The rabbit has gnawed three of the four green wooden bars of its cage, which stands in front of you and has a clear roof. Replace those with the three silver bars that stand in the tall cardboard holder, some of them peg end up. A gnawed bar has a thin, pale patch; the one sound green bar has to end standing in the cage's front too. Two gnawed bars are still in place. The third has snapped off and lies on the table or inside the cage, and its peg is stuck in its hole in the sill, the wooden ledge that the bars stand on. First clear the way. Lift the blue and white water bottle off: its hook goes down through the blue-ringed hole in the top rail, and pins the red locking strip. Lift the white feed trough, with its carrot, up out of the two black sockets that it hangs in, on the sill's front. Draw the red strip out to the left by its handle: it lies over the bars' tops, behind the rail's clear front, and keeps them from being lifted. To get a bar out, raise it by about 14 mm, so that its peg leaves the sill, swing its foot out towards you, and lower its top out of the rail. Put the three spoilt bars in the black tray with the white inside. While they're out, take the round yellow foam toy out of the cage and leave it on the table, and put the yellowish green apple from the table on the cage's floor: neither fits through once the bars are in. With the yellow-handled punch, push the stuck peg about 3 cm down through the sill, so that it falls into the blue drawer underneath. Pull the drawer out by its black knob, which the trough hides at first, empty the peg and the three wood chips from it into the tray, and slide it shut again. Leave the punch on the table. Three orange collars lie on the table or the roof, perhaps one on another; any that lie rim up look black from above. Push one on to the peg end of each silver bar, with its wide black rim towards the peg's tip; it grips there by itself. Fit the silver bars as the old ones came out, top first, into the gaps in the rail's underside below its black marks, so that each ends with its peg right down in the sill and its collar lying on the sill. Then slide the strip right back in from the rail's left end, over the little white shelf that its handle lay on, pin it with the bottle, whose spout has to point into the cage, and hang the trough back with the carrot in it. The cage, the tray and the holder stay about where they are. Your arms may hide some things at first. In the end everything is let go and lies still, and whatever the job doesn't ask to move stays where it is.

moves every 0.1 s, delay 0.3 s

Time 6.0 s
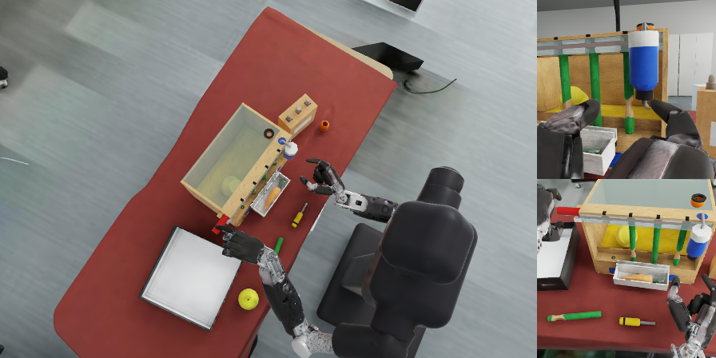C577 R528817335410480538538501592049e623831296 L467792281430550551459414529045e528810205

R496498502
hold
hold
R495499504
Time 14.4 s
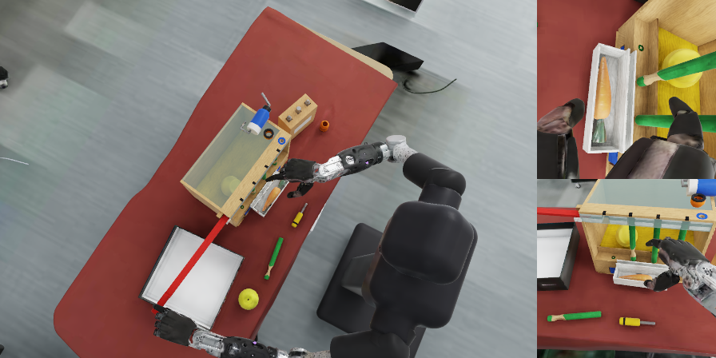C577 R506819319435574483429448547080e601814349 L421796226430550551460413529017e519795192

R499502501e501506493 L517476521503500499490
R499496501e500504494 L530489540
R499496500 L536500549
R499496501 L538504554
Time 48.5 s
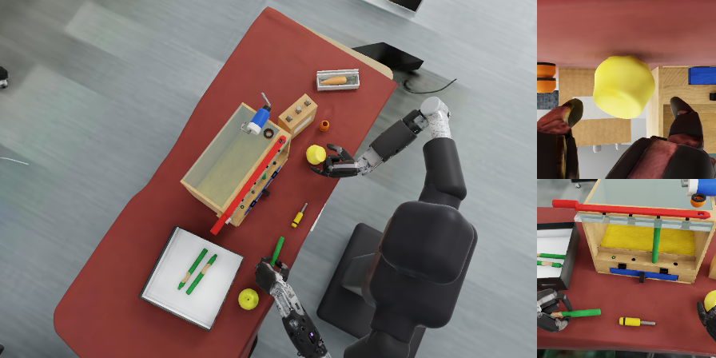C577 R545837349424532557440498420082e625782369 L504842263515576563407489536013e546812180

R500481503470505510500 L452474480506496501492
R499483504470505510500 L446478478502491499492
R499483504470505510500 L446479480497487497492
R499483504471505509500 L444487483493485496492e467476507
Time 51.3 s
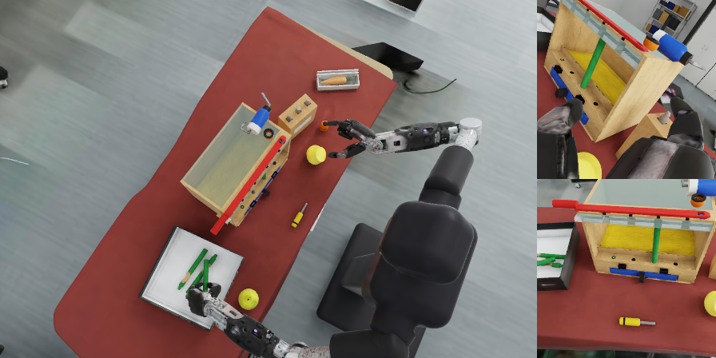C577 R546800353402517491484454587083e651791355 L448842243498585553400500495013e519797195

L504466494500505502500
L510466492500508503500
L523476485500517509500
L534485479499526514500
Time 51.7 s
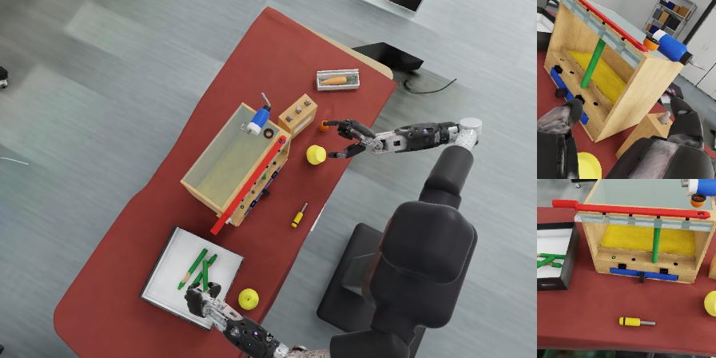C577 R546800353402517491484454587083e651791355 L449834243498584554400500497026e519795191

L540490471497526518500e529483448
L540490467495523520500e532476448
L540494465491520521500
L538494467490518523500
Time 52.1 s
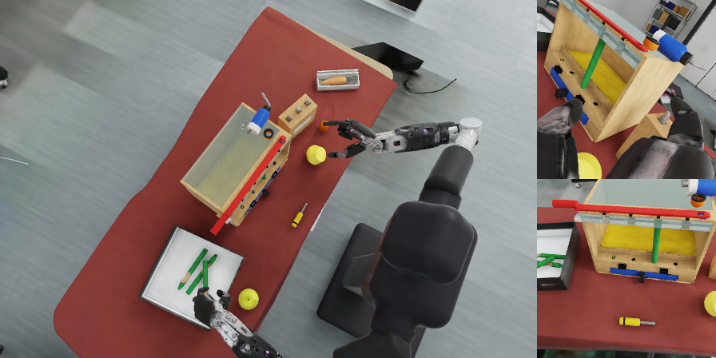C577 R546800353402517491484454587083e651791355 L459823238499584554405482526026e525790177

L536497471487516524500
L534500475485514524500
L532503483483512523500
L528504488481510523500
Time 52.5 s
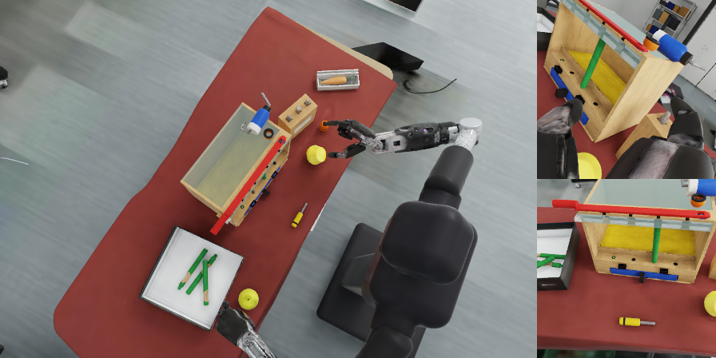C577 R546800353402517491484454587083e651791355 L475819225484587546428457555026e538779159

L525506496480510522500
L523508502479510522500
L520509510478509521500
L517509515478508520500
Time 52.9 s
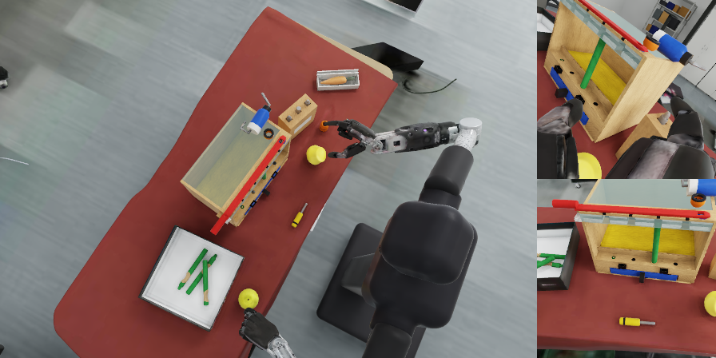C577 R546800353402517491484454587083e651791355 L486819219457586528458453578026e545767153

L514509522478509519500
L513511526477509518500
L505515527480508516500
L497521525483507513500
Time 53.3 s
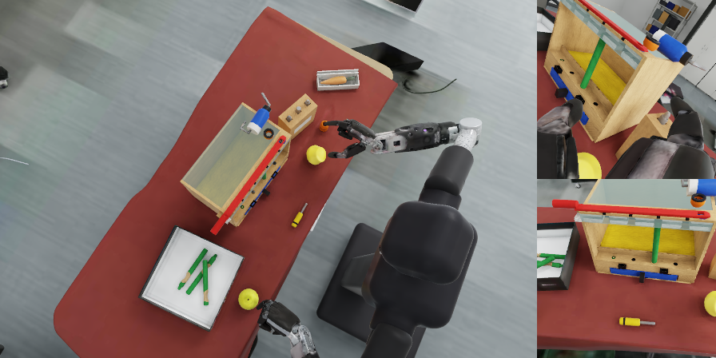C577 R546800353402517491484454587083e651791355 L494824223433574507481474595026e542768155

L488523515491503507500e498534515
L482523505e503525509
L489515499
L497505499
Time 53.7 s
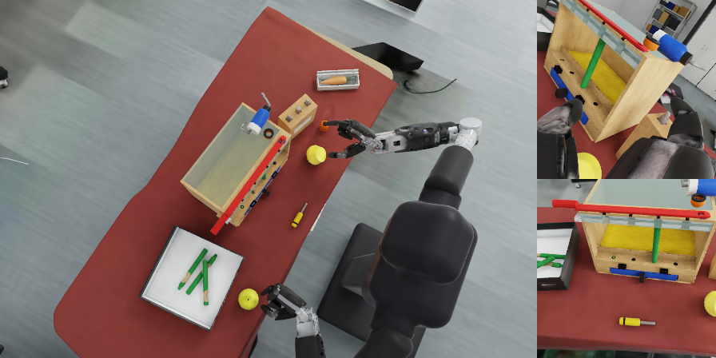C577 R546800353402517491484454587083e651791355 L495831232418558496495500600026e536781161

hold
hold
hold
L499500500500500500540
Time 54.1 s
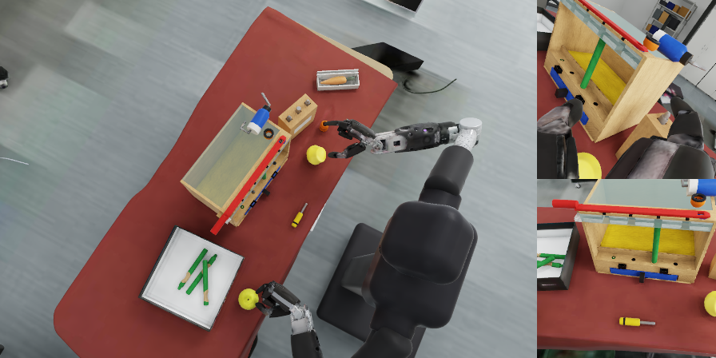C577 R546800353402517491484454587083e651791355 L491835233418557496495500600026e536787163

L500500500500500500540
L500500500500500500534
L500500500500500500519
L500500500500500500509
hold
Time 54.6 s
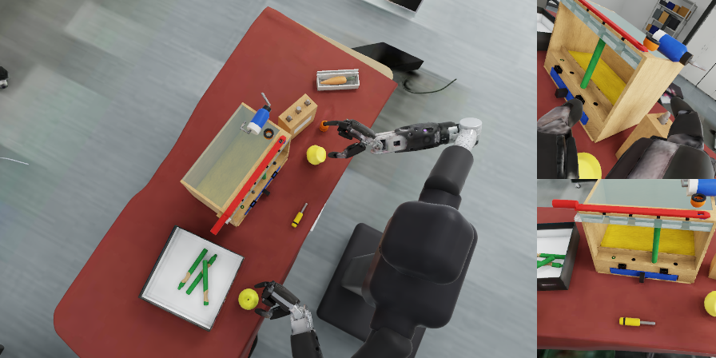C577 R546800353402517491484454587083e651791355 L491835233418557496495500600067e536787163

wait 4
L495505500
L490510499
L488511499
L488510500
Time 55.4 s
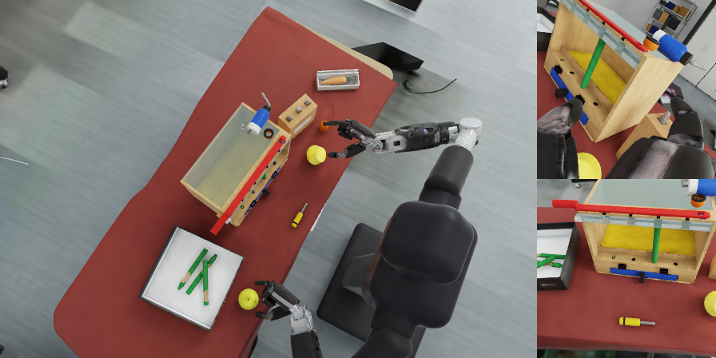C577 R546800353402517491484454587083e651791355 L491836233418557496495500600079e536787163

L487510500
L487511499
L493506500
L498501501
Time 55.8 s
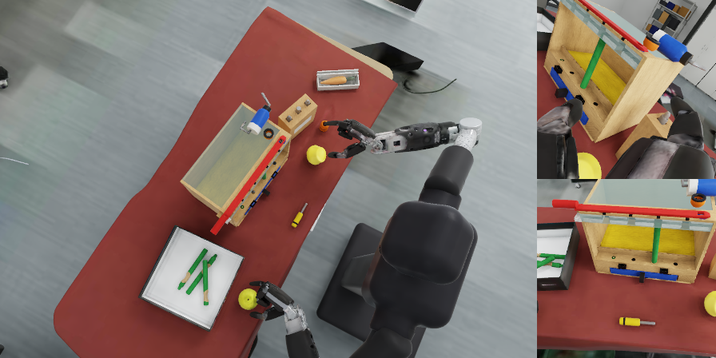C577 R546800353402517491484454587083e651791355 L486841232418557496495501600079e536789165

hold
hold
hold
hold
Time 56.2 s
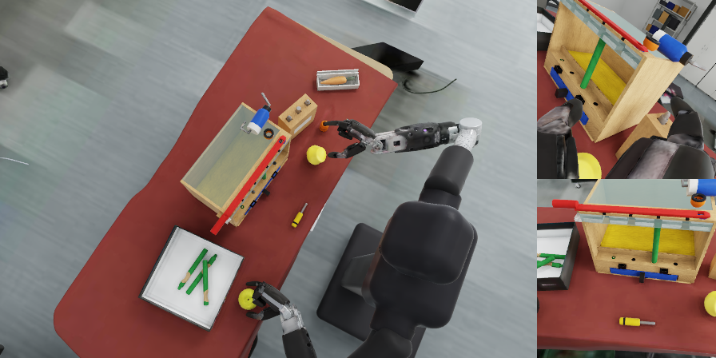C577 R546800353402517491484454587083e651791355 L484843232418557496495500600079e535791166

hold
L500500499500500500460
L500500500500500500460
L500500500500500500460
L500500500500500500460
L500500500500500500460
L500500500500500500460
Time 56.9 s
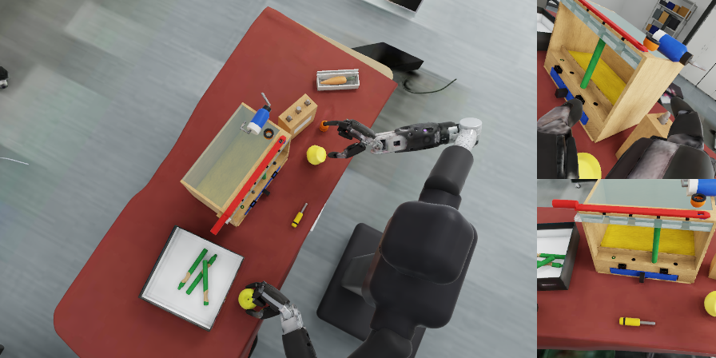C577 R546800353402517491484454587083e651791355 L484843232418557496495500600061e535791166

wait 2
L500491500
L500483500
L504477512501505501490
L510476524501509502490
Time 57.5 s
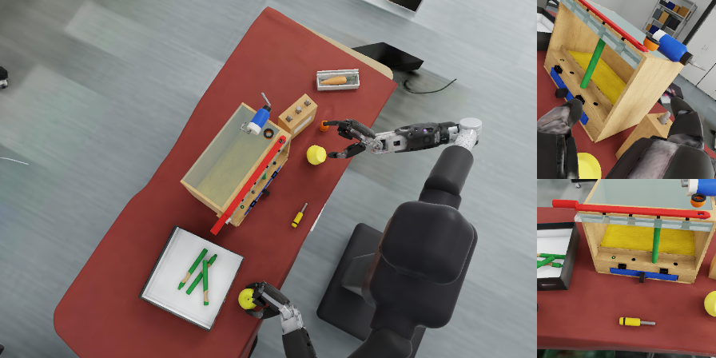C577 R546800353402517491484454587083e651791355 L484842232418557496495500600061e535790166

L515480540502515503490
L517485551502519504490
L517487557503520504490
L515487558504520505490
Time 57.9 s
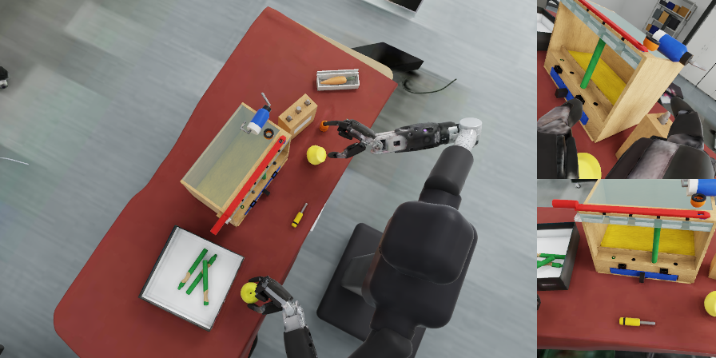C577 R546800353402517491484454587083e651791355 L487834239417556504504499600061e533788167

L512487558505520507490
L511488558505520507490
L509489558504519508490
L507489559505518509490
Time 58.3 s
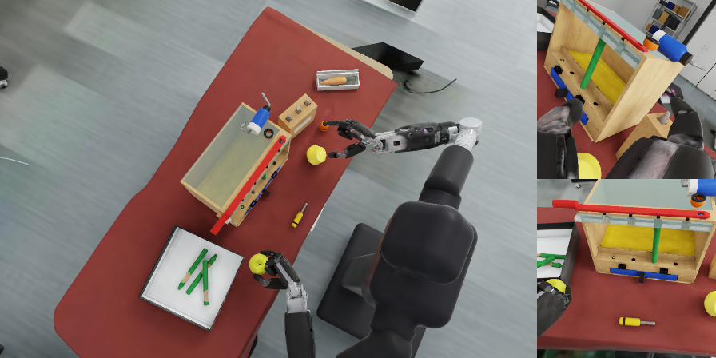C577 R546800353402517491484454587083e651791355 L493829262419550530533496594061e528793176

L507489559505518510490
L507489559505517511490
L497491554504513509490
L488493549503510507490
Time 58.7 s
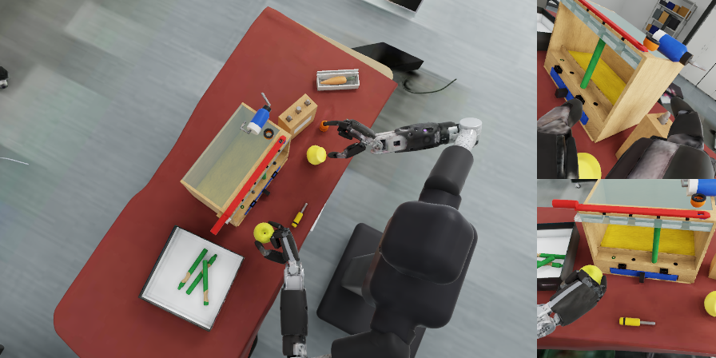C577 R546800353402517491484454587083e651791355 L497824286425538555558496582061e521797191

L475495538502505504490
L467496531
L463497527
L465497527
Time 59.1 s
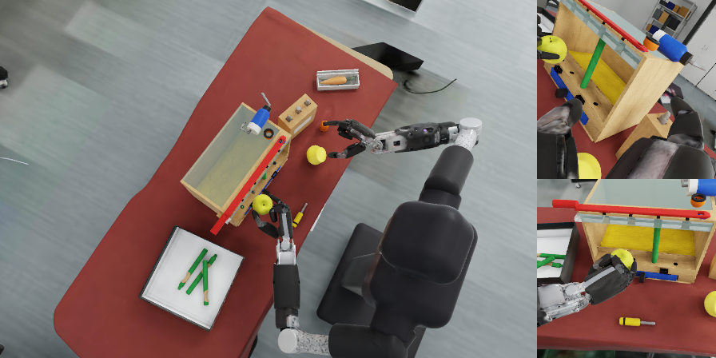C577 R546800353402517491484454587083e651791355 L494822307432527569571500570061e518798208

L469498525
L473498522
L484505514
L493511507
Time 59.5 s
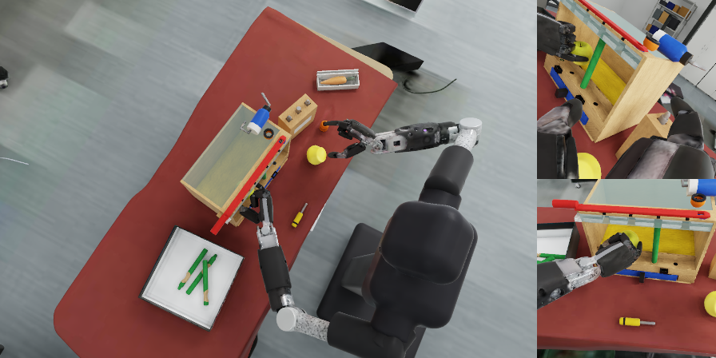C577 R546800353402517491484454587083e651791355 L479822318432526569571500570061e517796222

L499513503
L500510501
L500505500
L500503500
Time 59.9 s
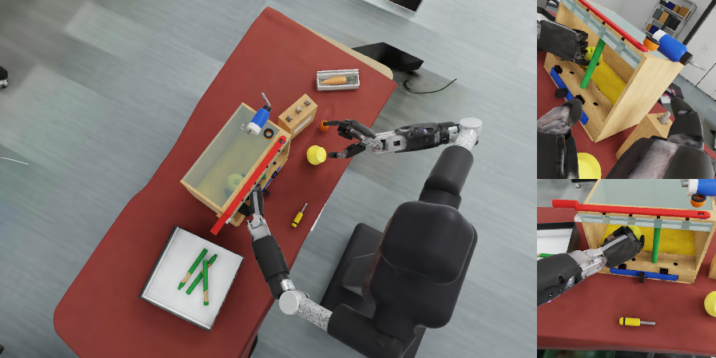C577 R546800353402517491484454587083e651791355 L473825323432526569571500570061e518795232

L500502500
L500502499
L501502499
L501502499
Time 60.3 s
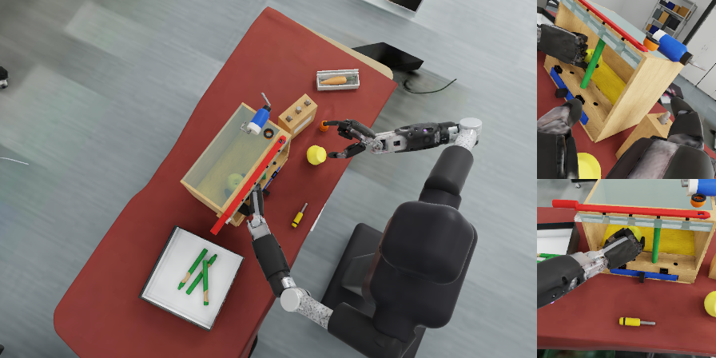C577 R546800353402517491484454587083e651791355 L473826323432525569571500570061e519795234

L500503499
L500503499
L500502499
L500502499
L500502499
L500502499
L500502499
L500501499499500500525
L500499500500500500525
L500499500501500500518
